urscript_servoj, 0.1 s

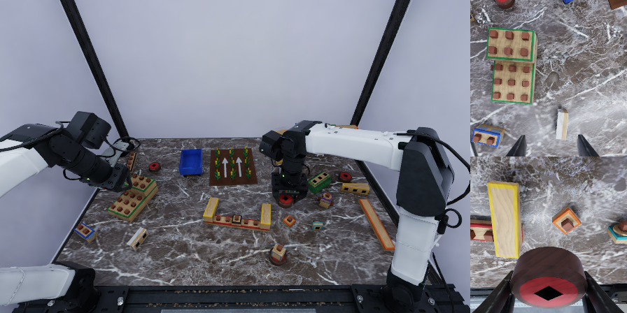R joints 48 108 91 -74 0 48, 246 -148 116, -2 0 -100, -6 -100 0, 51. L joints -18 65 67 -69 -1 0, 236 331 207, 39 -11 -91, -27 -96 0, 43. Camera -179 3 660, 76 1 -65, 0 -100 -1
servoj([0.8312, 1.8916, 1.5947, -1.2976, -0.0022, 0.8442]) # right
rq_move(118) # right
servoj([-0.3106, 1.1262, 1.1681, -1.2006, -0.0096, -0.0013]) # left
rq_move(139) # left

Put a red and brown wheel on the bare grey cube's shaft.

servoj([1.0418, 1.7688, 1.4459, -1.2499, 0.0021, 0.8899]) # right
rq_move(228) # right
rq_move(137) # left
